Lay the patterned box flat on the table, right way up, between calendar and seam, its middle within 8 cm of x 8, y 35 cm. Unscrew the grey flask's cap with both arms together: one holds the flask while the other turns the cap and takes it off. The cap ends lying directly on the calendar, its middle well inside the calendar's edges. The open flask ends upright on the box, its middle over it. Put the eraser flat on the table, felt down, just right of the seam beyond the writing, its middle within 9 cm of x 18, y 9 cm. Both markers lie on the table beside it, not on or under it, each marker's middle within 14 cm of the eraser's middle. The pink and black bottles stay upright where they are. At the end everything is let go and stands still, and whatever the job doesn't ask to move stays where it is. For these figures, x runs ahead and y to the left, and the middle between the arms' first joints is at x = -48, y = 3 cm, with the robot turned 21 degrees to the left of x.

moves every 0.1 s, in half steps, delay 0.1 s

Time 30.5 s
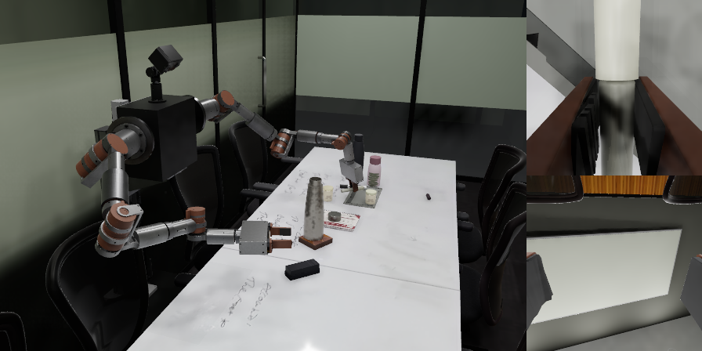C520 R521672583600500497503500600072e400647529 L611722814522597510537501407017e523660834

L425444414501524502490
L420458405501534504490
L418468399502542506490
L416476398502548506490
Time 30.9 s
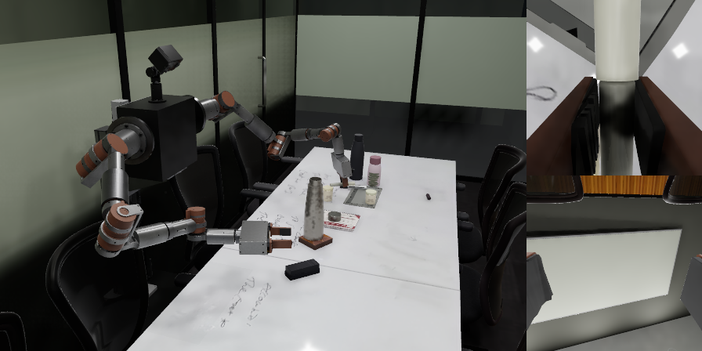C520 R521672583600500497503500600072e400647529 L595710797521597507517503402017e520663836

L414482399502550506490
L411488398499552504490
L410492396499556504490
L407496399501558504490
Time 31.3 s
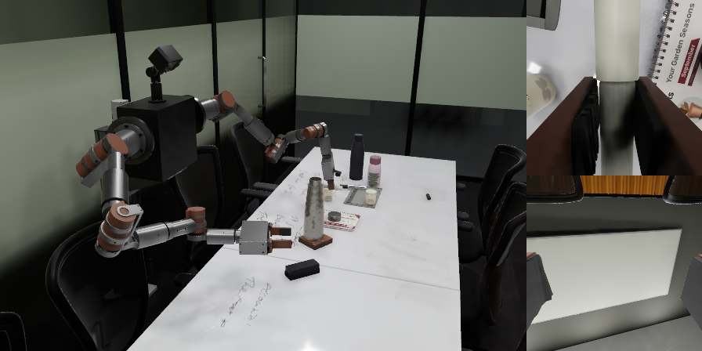C520 R521672583600500497503500600072e400647529 L575707774518598500478504403017e520666831

L408500401501558502490
L404504400498560501490
L402506403498560501490
L403510405500560500490
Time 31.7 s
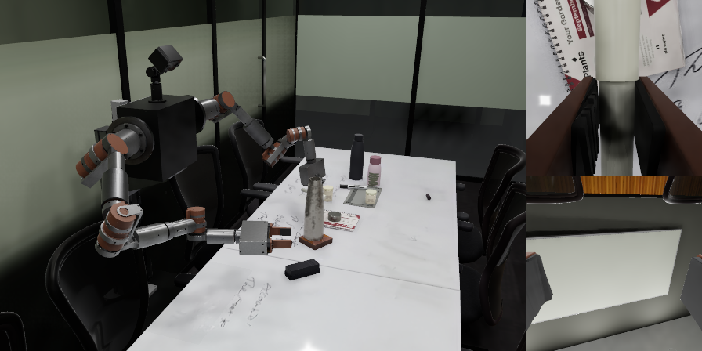C520 R521672583600500497503500600072e400647529 L554707753515599492437503422017e519670823

L401514405499562498490
L403516405497560497490
L407516403497558497490
L413520397496556495490
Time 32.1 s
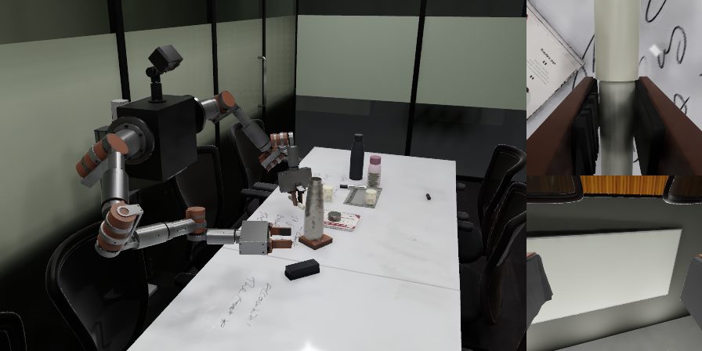C520 R521672583600500497503500600072e400647529 L533710732511598485409504459017e518672812

L420522392496556495490
L438522384496552495490
L455520378495548493490e470510402
L481518373497544491490e466506397
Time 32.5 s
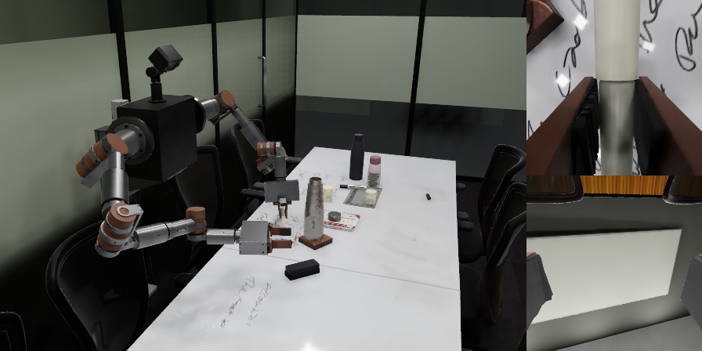C520 R521672583600500497503500600072e400647529 L519715707507597477400508500017e516673795

L495516366495540493490
L516518369496532495490
L532518374498524494490e471466398
L538522389499512496490e464464398
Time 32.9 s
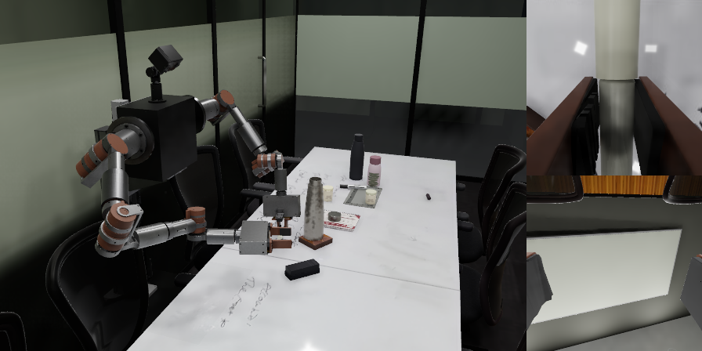C520 R521672583600500497503500600072e400647529 L519720679505596473405513528017e511669774

L536528398498504501490
L529532420
L527536444
L517536469
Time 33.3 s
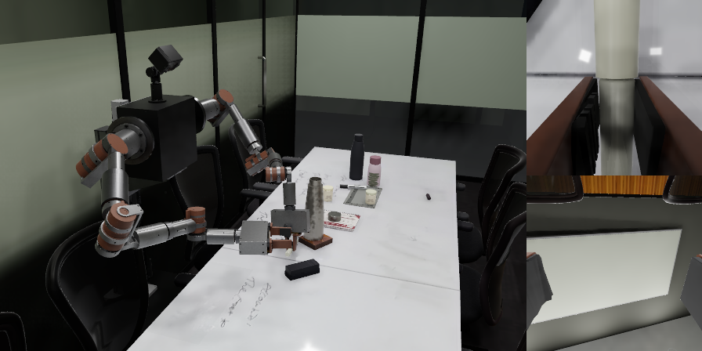C520 R521672583600500497503500600072e400647529 L527726660505596471406514532017e505661756

L508532487
L502522495
L499512498
L499504498500500500515
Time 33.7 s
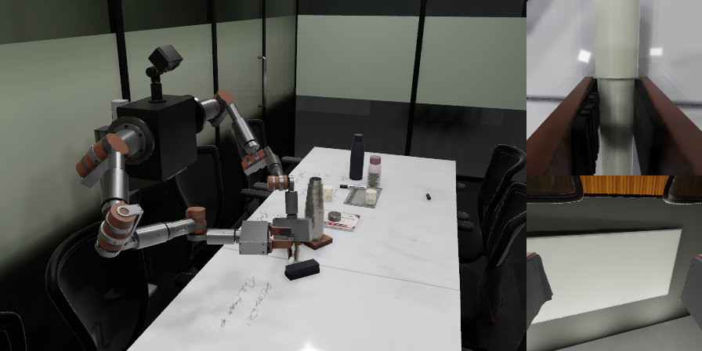C520 R521672583600500497503500600072e400647529 L528732656504596472406514532017e501658751

L500498500500500500515
L500498500500500500510
hold
hold
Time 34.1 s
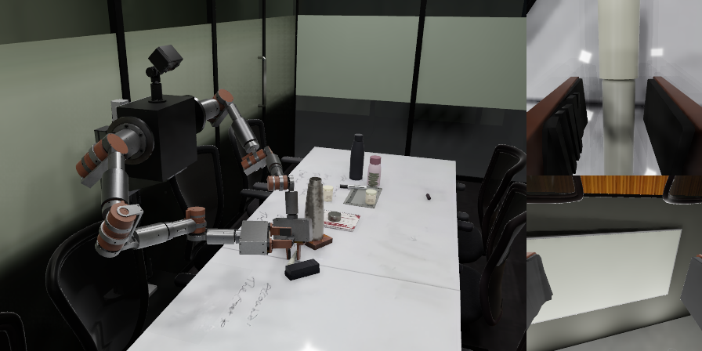C520 R521672583600500497503500600072e400647529 L528732656505596471406514532031e502658751

hold
L496484508
L495468515
L485456535
L476448557500496500500
L465454580501490502506
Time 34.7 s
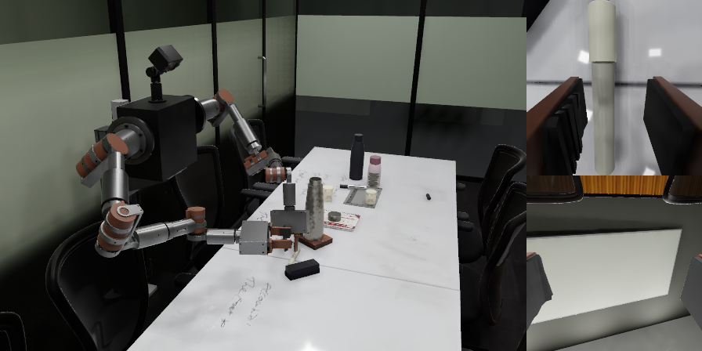C520 R521672583600500497503500600072e400647529 L525724661504596471406514531031e505662758

L458462597501486502506
L461476613501480502500
L469488623501476504500
L490494629502472506500e484564588
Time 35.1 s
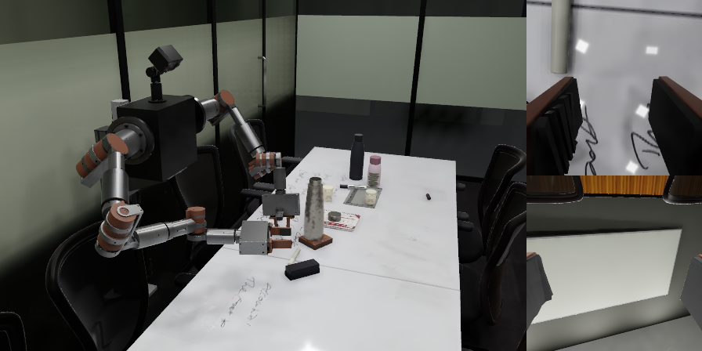C520 R521672583600500497503500600072e400647529 L517716684507596473402512518037e508673775

L506492627502470506500e481556585
L527492624502466506500
L544492620501464504500
L560492617501462504500
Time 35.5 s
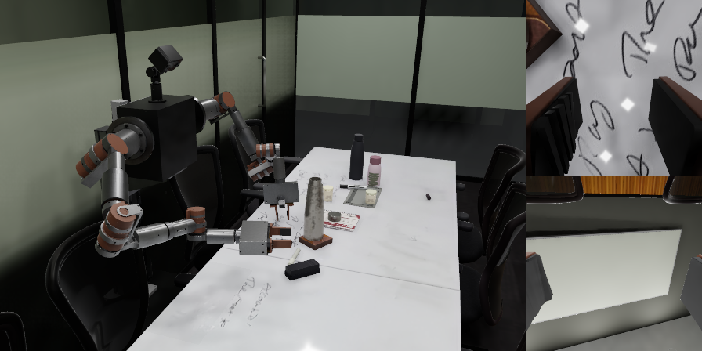C520 R521672583600500497503500600072e400647529 L520715711509597477400508494037e507683794

L572492615501460504500
L577490611501460502500
L576490609501460502500
L578492608501458502500
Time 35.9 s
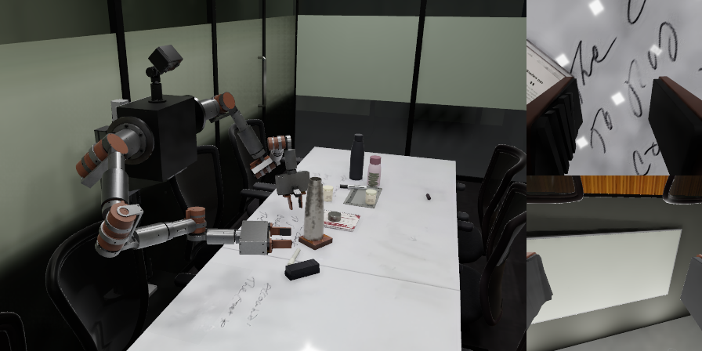C520 R521672583600500497503500600072e400647529 L536713736513597481406506465037e508684811

L580492608501456502500
L580492608499458503500e505484568
L578492608498458501500e502482567
L578492613500458500500
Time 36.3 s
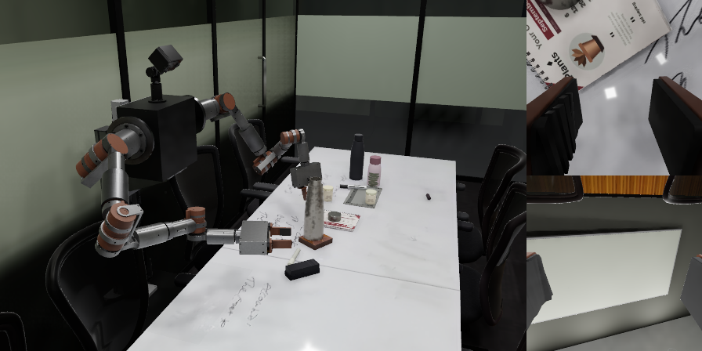C520 R521672583600500497503500600072e400647529 L553711759516598486422504437037e508681825

L576494613498458501500
L576494613497458499500
L571496613499462498500
L570496615497462499500
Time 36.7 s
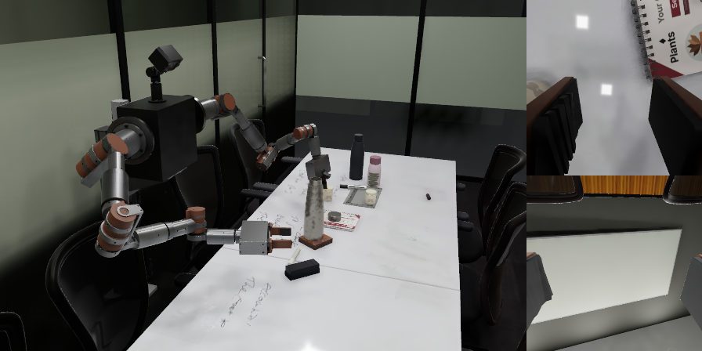C520 R521672583600500497503500600072e400647529 L569710783520598491446503416037e508678837

L570498615497462499500
L569502613497466499500
L569502613497468499500
L569506613497472499500
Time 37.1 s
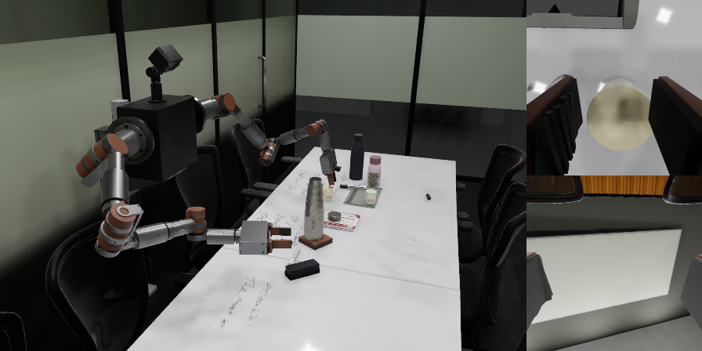C520 R521672583600500497503500600072e400647529 L585711808523597494471501404037e508674845

L568512614497474499500
L563516607500480500500
L562520597500486500500
L554524583499492498500
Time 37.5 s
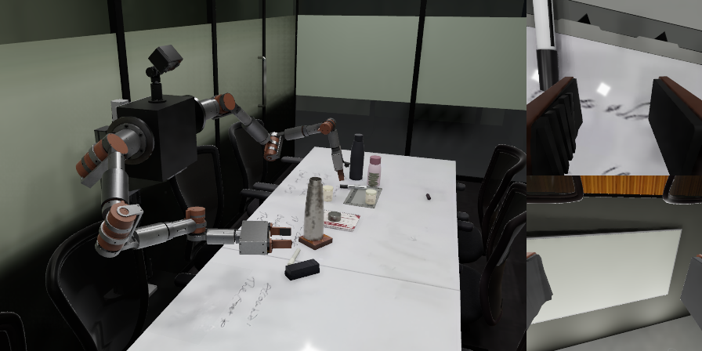C520 R521672583600500497503500600072e400647529 L599714831524597497487500401037e510668850

L547528566
L534532549
L525530534
L517522517
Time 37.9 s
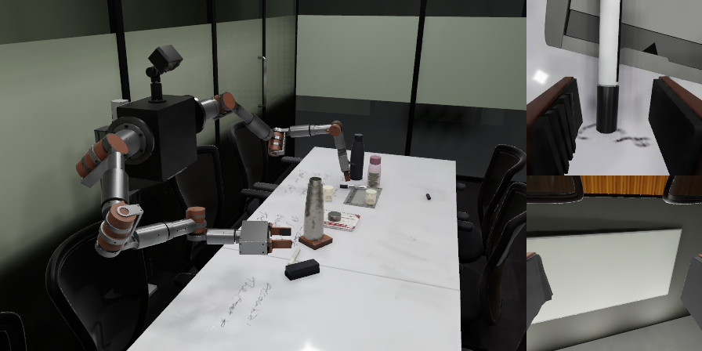C520 R521672583600500497503500600072e400647529 L608721845525597497489500401037e513662851

L509514507
L503508503
hold
hold
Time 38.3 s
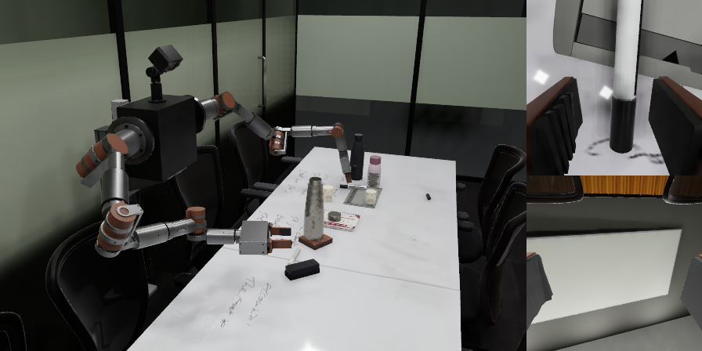C520 R521672583600500497503500600072e400647529 L610723847525597498490500401037e515661850

hold
L504518492500504500500
L509534488500508500500
L509538488501506502500
L508536493501504502500
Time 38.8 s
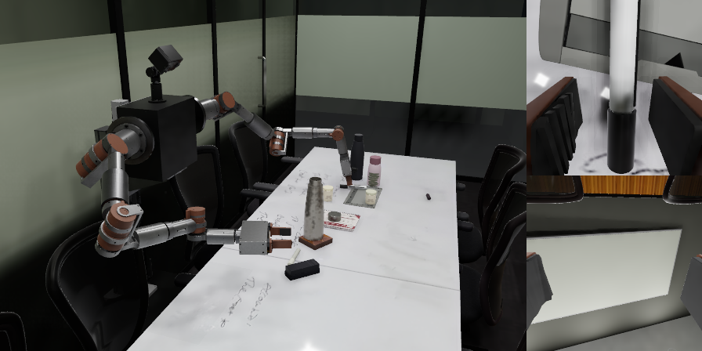C520 R521672583600500497503500600072e400647529 L611728846525597497486501401037e516661848

L507524495
L503514497
L502506499
hold
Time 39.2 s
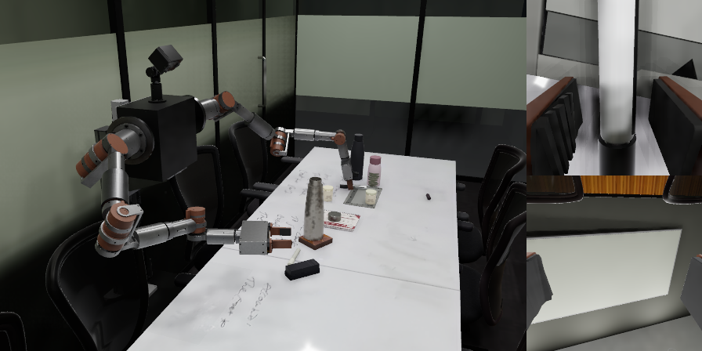C520 R521672583600500497503500600072e400647529 L613732845525597497485501401037e517661846

L499500498500500500463
L500502500500500500463
L500502500500500500481
L500500500500500500481
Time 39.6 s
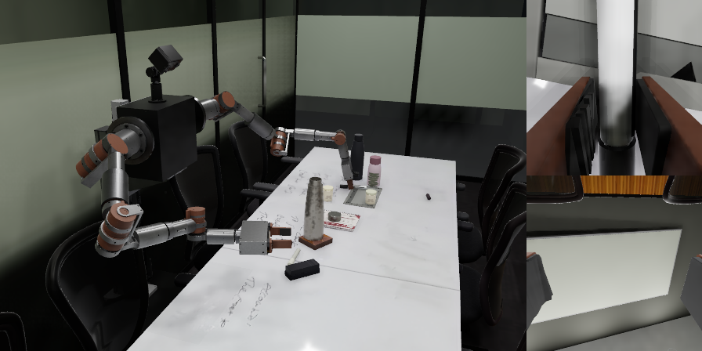C520 R521672583600500497503500600072e400647529 L613732845525597497485501401020e517661846

L500500500500500500481
hold
L489480493
L480458486
L468442469499502498490
L458434451499504498490
L445440428500510500490
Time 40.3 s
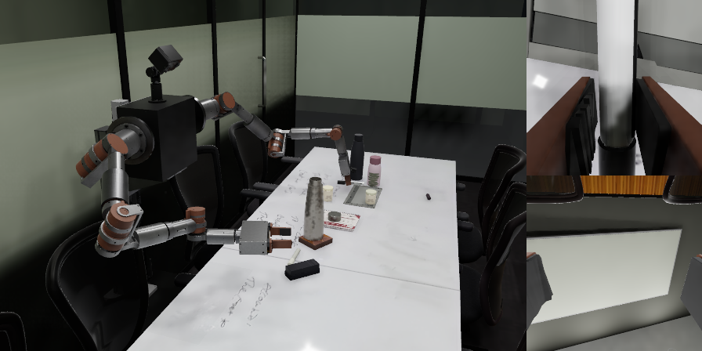C520 R521672583600500497503500600072e400647529 L607723838525597496483500401020e513664849

L439446411502514499490
L432462403503520501490
L429470394503526501490
L430478391503530501490
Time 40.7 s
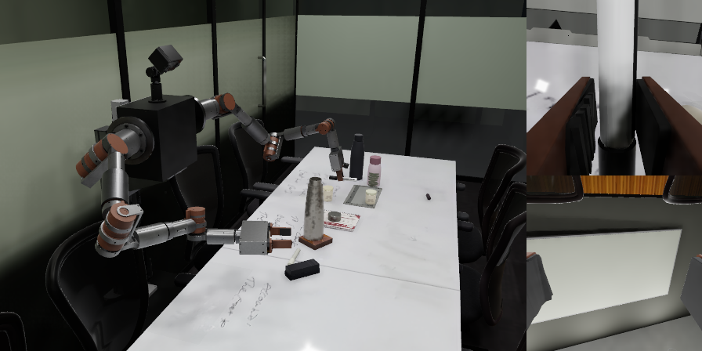C520 R521672583600500497503500600072e400647529 L594712820524597494471502404020e509669849

L432486390503532501490
L430490391502534499490
L427494390502536499490
L426498390503536501490
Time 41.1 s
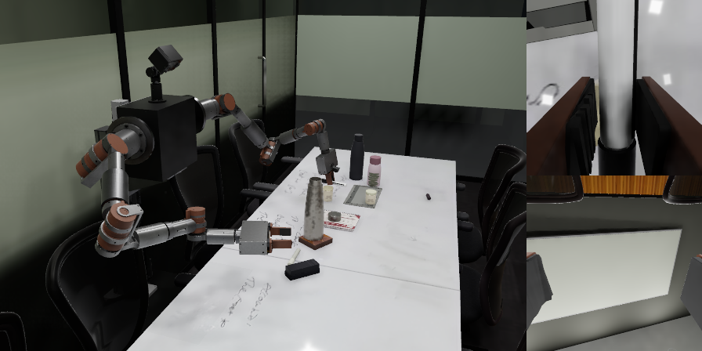C520 R521672583600500497503500600072e400647529 L578709796521597491448503415020e508674844

L426500390501538502490
L424502391500540500490e507510466
L422504392502540499490
L421506394502540499490
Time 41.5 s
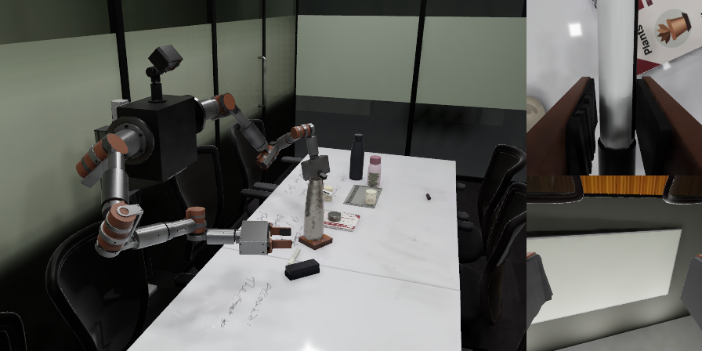C520 R521672583600500497503500600072e400647529 L561709773517598487426504433020e509677836

L419508395499542498490
L419510395499542498490
L419512395501542497490
L420512392501542497490
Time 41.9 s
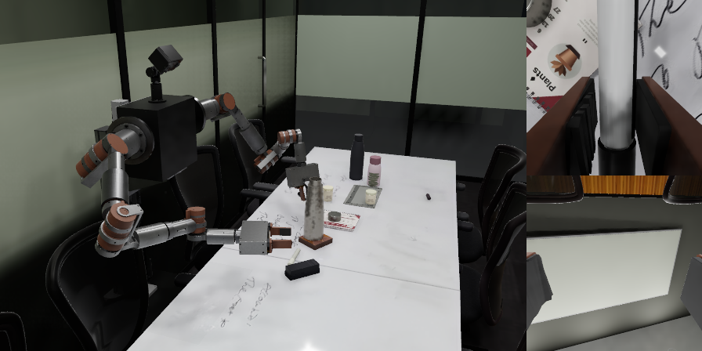C520 R521672583600500497503500600072e400647529 L544711750513597482409505459020e510680824

L424514391499540498490
L429514389499538496490
L434514385499538496490
L443512380499538496490
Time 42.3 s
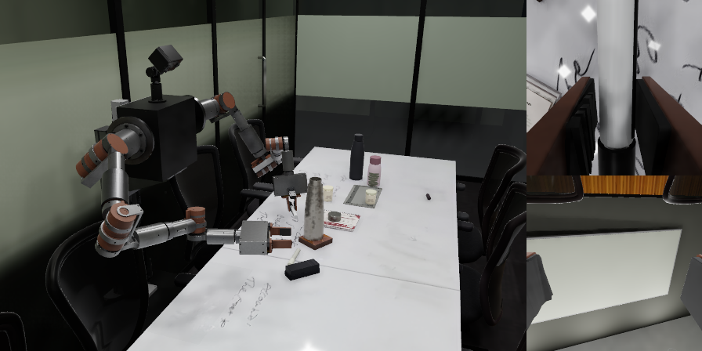C520 R521672583600500497503500600072e400647529 L528714726510597478401507488020e510682808

L451510379498534494490
L459510377498532494490
L466510374497532497490
L473512369499528496490
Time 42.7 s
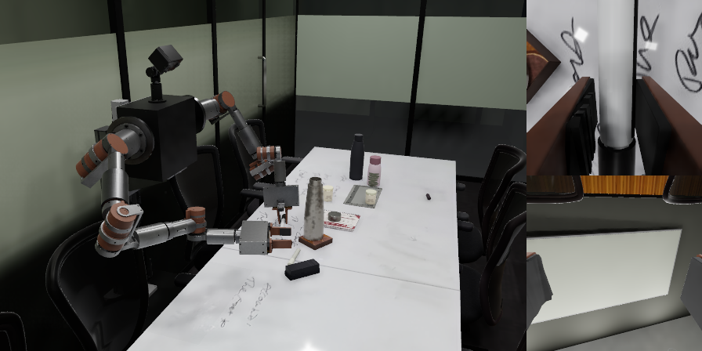C520 R521672583600500497503500600072e400647529 L518717699507596474402511514020e508679788

L481512373499522496490
L484512374499516498490e467466395
L488514375499512498490e461458395
L489522385500506500490
